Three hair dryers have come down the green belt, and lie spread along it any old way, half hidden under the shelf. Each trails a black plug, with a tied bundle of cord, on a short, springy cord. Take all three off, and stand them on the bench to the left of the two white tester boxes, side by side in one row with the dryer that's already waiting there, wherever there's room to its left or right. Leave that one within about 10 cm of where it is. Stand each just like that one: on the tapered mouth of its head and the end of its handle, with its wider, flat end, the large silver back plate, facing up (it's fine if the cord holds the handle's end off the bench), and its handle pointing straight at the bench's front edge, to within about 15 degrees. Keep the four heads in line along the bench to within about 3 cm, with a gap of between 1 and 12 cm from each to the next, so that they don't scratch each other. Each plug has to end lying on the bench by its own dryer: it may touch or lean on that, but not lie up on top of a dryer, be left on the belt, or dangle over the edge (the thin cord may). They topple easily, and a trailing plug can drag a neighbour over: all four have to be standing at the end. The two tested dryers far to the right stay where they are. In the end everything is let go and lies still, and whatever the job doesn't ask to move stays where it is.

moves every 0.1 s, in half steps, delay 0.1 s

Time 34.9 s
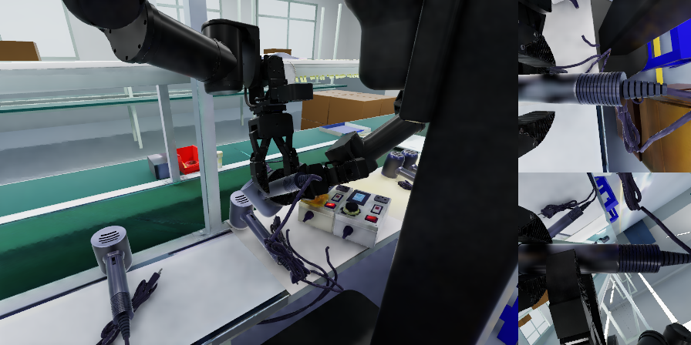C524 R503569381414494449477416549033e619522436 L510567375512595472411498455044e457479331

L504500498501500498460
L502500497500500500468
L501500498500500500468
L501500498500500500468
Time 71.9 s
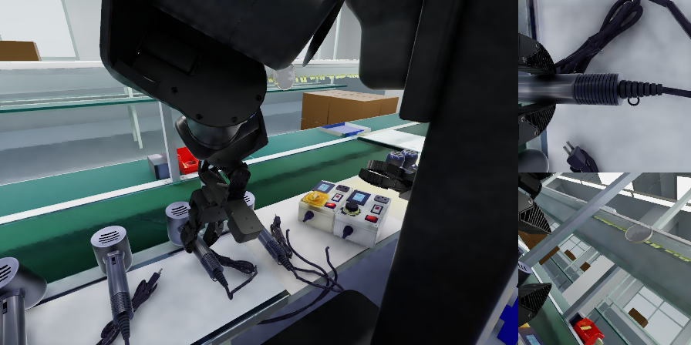C524 R571568414409474531505568573058e645513397 L463602372464592517423481439034e498490300

L500506500
L502504501500500500523
L502502504500500500523
L505500504500500500521
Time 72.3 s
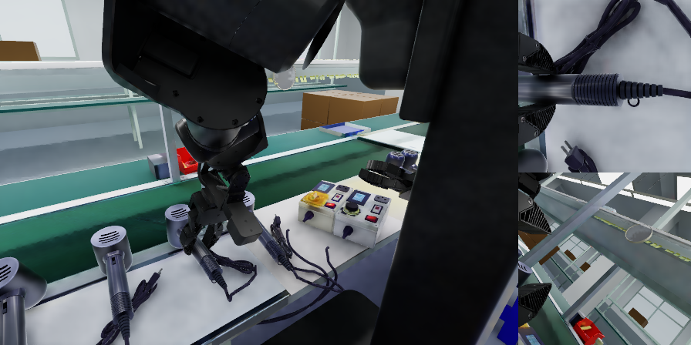C524 R571568414409474531505568573058e645513397 L462603372463591517424480439047e498490300

L506502499500500500509
L507502497
L505502496
L504502495
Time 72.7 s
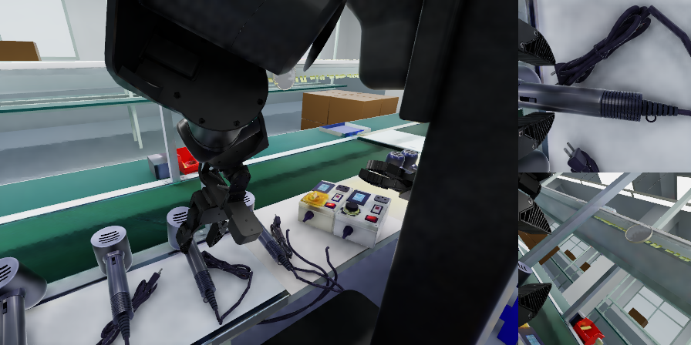C524 R571568414409474531505568573058e645513397 L463603373463591517424480439056e498490300

hold
L505492496
L508482496
L512458494
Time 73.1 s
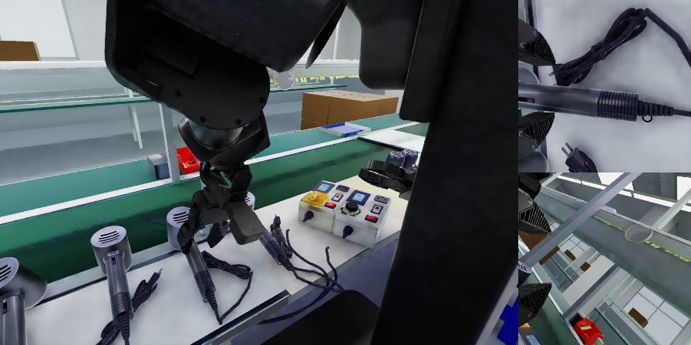C524 R571568414409474531505568573058e645513397 L464601372463592517424481438056e499488299

L516438492
L519420491
L517408490
L513412492
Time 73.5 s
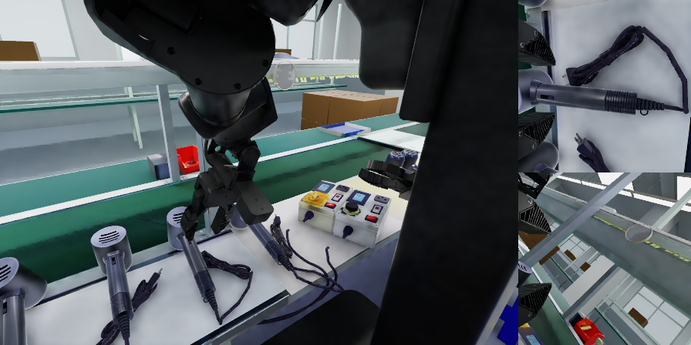C524 R571568414409474531505568573058e645513397 L468587370464592517424481438056e500481294

L509422494
L504446495
L500464497
L498482499
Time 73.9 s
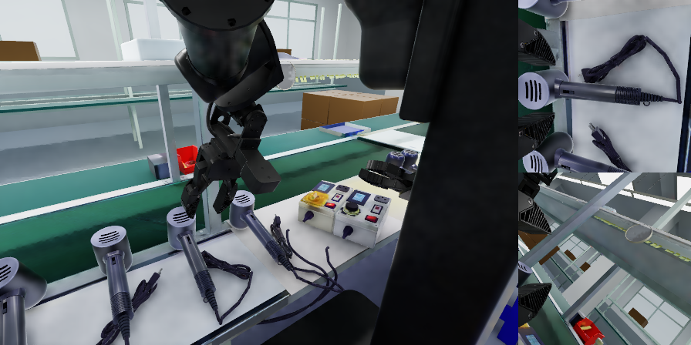C524 R571568414409474531505568573058e645513397 L469575369463592517424481439056e501473291

L499494502
hold
hold
hold
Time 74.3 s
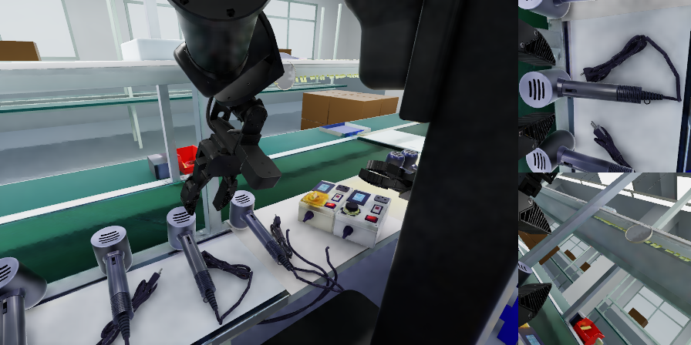C524 R571568414409474531505568573058e645513397 L469574369463591517424481439056e501472290

hold
hold
hold
hold
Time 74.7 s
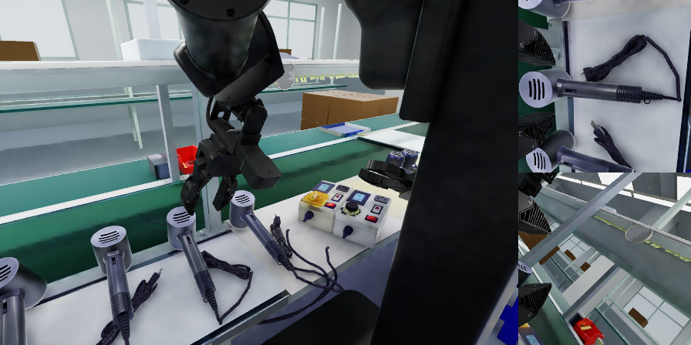C524 R571568414409474531505568573058e645513397 L469574369463591517424480439056e501472290

hold
hold
hold
hold
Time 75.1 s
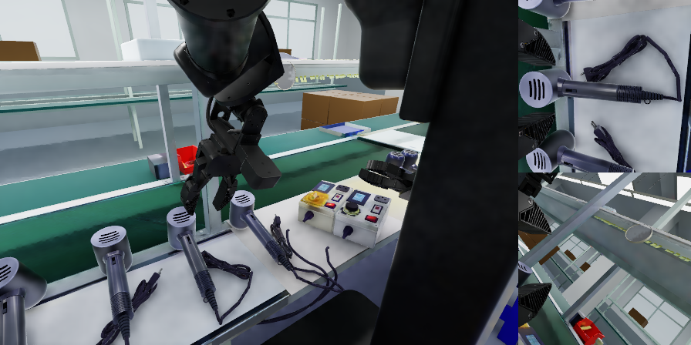C524 R571568414409474531505568573058e645513397 L469574369463591517424480439056e501472290

hold
hold
hold
hold
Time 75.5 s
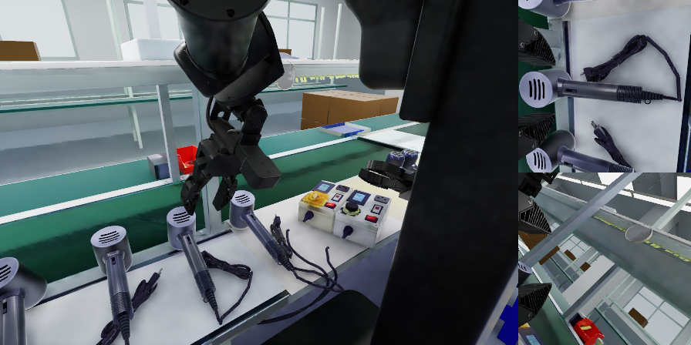C524 R571568414409474531505568573058e645513397 L469574369463591517424480439056e501472290

done
